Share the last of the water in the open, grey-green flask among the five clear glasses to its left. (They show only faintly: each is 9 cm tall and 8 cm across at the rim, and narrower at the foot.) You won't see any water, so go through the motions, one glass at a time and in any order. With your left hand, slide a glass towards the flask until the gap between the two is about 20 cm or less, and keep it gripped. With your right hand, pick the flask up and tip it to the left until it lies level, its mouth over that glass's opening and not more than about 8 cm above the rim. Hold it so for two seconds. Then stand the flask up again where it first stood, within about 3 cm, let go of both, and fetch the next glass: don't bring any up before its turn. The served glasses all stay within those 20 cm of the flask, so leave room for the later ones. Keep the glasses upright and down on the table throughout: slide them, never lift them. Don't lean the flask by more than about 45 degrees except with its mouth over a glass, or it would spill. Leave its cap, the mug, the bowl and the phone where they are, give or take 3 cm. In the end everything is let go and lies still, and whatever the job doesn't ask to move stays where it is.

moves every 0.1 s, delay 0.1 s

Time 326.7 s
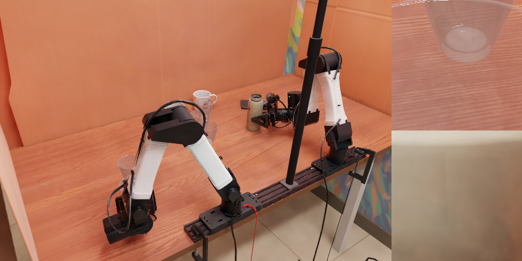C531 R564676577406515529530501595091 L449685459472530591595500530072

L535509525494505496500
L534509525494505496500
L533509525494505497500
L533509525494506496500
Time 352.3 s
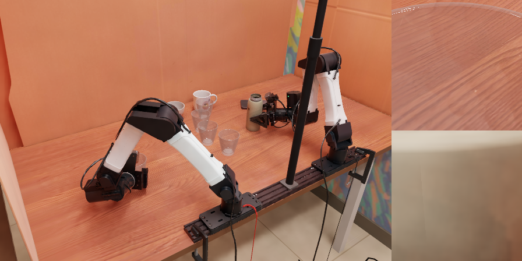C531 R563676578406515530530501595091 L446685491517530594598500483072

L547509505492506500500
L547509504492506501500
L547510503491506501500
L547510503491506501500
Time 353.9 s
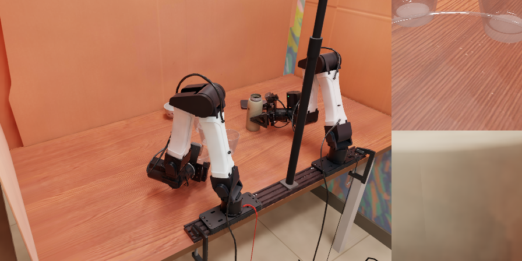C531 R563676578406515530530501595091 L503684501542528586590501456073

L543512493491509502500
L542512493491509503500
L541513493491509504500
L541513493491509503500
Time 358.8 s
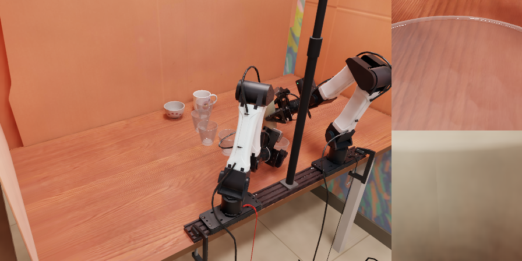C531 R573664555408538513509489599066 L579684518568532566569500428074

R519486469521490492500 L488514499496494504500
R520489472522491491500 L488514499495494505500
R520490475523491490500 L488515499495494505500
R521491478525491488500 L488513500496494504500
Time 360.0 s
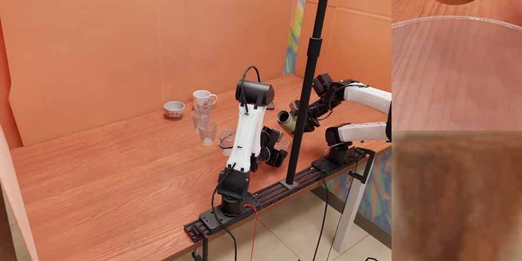C531 R592664533430570516477457587066 L579684518569532566569500428074

R510492508520495481500 L488513500496494504500
R509493510519497480500 L488513500496494504500
R508493511518498479500 L488513499496494504500
R507492511517501478500 L488514499495494505500
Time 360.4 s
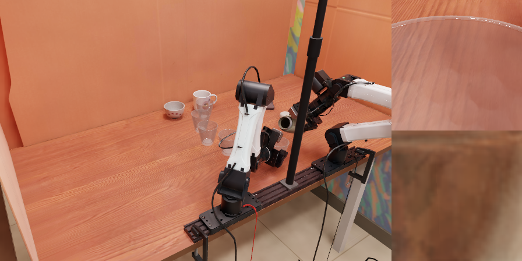C531 R594664532444580522458449575066 L579684518569532566569500428074

R505490512517503478500 L488514499495494505500
R503487513517505480500 L488513500496494504500
R502485514517507481500 L488513500496494504500
R501484513516507485500 L488513500496494504500
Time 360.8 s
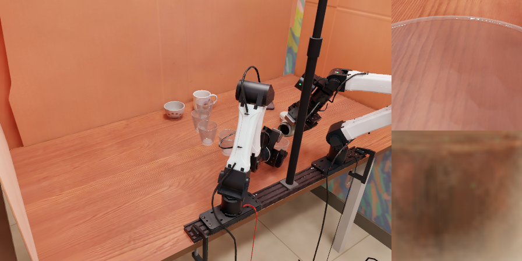C531 R594664531465589529440454566066 L579684518569532566569500428074

R500484512514507489500 L488514499495494505500
R500485511511507495500 L488514499495494505500
R499487510508506500500 L488513500496494504500
R500489508506504502500 L488513500496494504500
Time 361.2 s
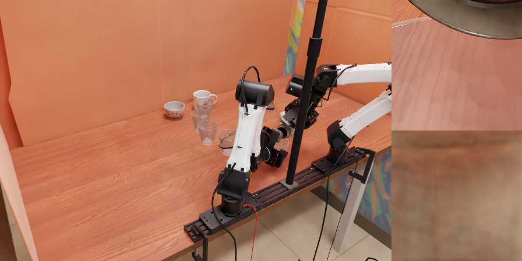C531 R594662533481590539434459563066 L579684518568532566569500428074

R500490505504503503500 L488513499496494504500
R499490504503502503500 L488514499495494505500
R499490503503501503500 L488514499495494505500
R499492503503501503500 L488513500496494504500
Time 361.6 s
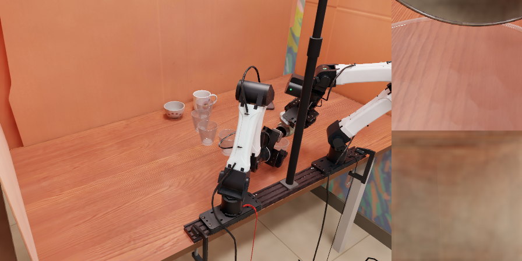C531 R595661534482589541436457564066 L579684518568532566569500428074

R500495502 L488513500496494504500
R500498501 L488513500496494504500
L488514499495494505500
L488514499495494505500
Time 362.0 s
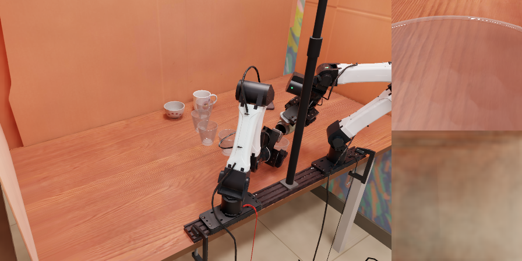C531 R594660534480588543437455563066 L579684518568532566569500428074

L488513500496494504500
L488513500496494504500
L488513499496494505500
L488514499495494505500
L488513500496494504500
L488513500496494504500
L488513499496494505500
L488514499495494505500
L488513500496494504500
L488513500496494504500
L488513500496494505500
L488514499495494505500
L488513499496494504500
L488513500496494504500
L488513500496494505500
L488514499495494505500
L488513500496494504500
L488513500496494504500
L488513500496494504500
L488514499495494505500
R501501500498499503500 L488514499495494505500
R501502501496499507500 L488513500496494504500
R502506501494499513500 L488513500496494504500
R504514499491498514500 L488513500496494504500
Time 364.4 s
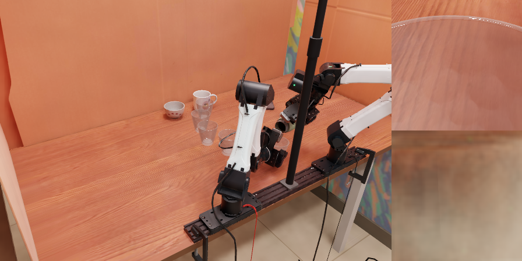C531 R594658535474586544442450564066 L579684518568532566569500428074

R506522495488497514500 L488514499495494505500
R503524491485495516500 L488514499495494505500
R498523488484494518500 L488513500496494504500
R494523484483492520500 L488513500496494504500
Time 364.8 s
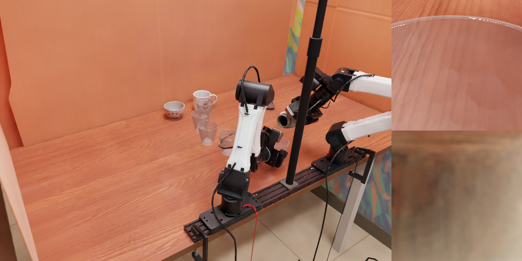C531 R597660538459581541458443571066 L579684518568532566569500428074

R488519482483491522500 L488513499496494504500
R484515481483491523500 L488514499495494505500
R479511481483492525500 L488514499495494505500
R478508483483493526500 L488513500496494504500
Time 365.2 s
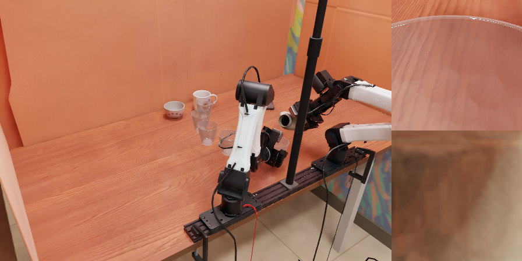C531 R597664537444576532470445578066 L579684518568532566569500428074

R475505487482494526500 L488513500496494504500
R473502491481495526500 L488513500496494504500
R471502497479496526500 L488514499495494505500
R472502501477499525500 L488514499495494505500
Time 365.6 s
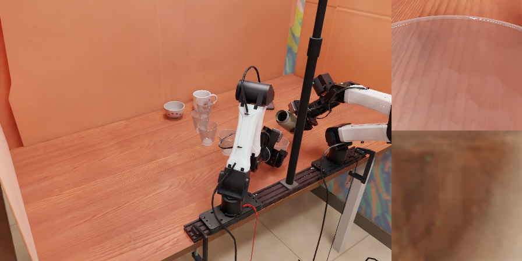C531 R591664538429566526481447583066 L579684518568532566569500428074

R473502506477500524500 L488513500496494504500
R475502508476500523500 L488513500496494504500
R478505510476501521500 L488513499496494505500
R480507511475501519500 L488514499495494505500
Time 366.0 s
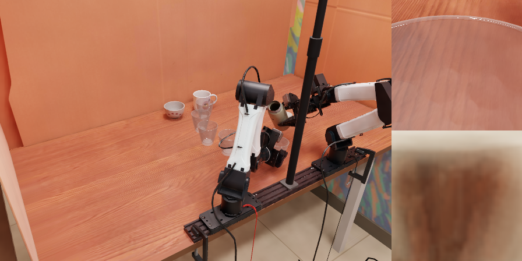C531 R581662547415549520495454589066 L579684518568532566569500428074

R483510511475501517500 L488513499496494504500
R484509512477501516500 L488513500496494504500
R486510512477502515500 L488513499496494505500
R488512512477502515500 L488514499495494505500
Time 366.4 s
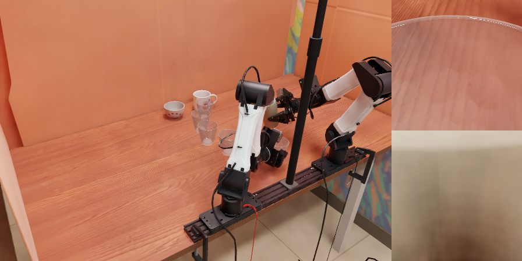C531 R574662557409536519506465594066 L579684518568532566569500428074

R489514512477502514500 L488513500496494504500
R490516512477502513500 L488513500496494504500
R490518514478503512500 L488513500496494504500
R490518517479504512500 L488514499495494505500
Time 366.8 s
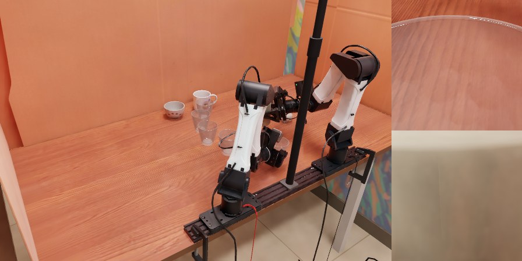C531 R569664565405525520514476596066 L579684518568532566569500428074

R489521519480506511500 L488514499495494505500
R491522519482507509500 L488513500496494504500
R494520514485506506500 L488513500496494504500
R496519510488505503500 L488513499496494504500
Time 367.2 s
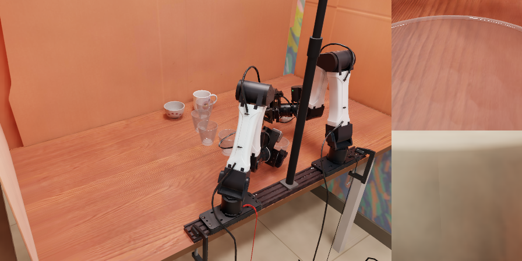C531 R566670574405516526525492597066 L579684518568532566569500428074

R497516508492505502500 L488514499495494505500
R497516507495504502500 L488514499495494505500
R499513503496503501500 L488513500496494504500
R500509500496501500500 L488513500496494504500
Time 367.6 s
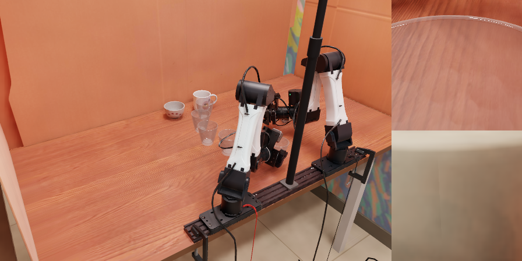C531 R564674578406515531531499595066 L579684518568532566569500428074

R501504497 L488513500496494504500
R500503496 L488514499495494505500
R500503495 L488514499495494505500
R500503495 L490510500496495504500
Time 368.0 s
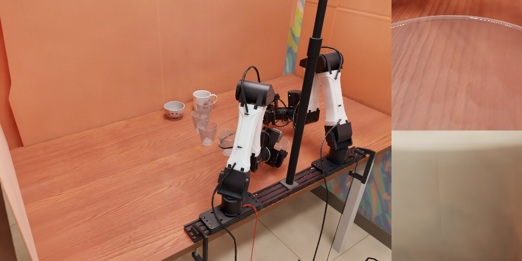C531 R564675579406515532532500595066 L579684518568532566569500428074

R500503495 L492508500496496504500
R500503496 L494505500496497504500
R500502496 L495503500496498504500
R500501496 L497501499497499504500
R500500496 L497500499499499504500
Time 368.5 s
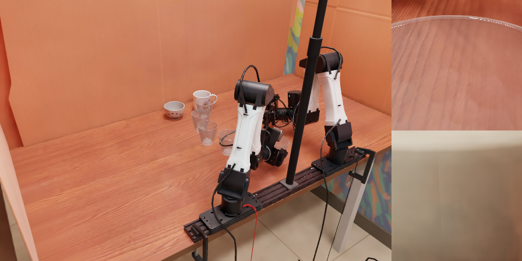C531 R564676579406516532532501595066 L580683519568534565569498428074

R500501497500499501526 L497500499500499503519
R501501497500499500526 L497500499500499503519
R501505497498500499515 L497498500502499502512
R502506498 L497494501503499501500
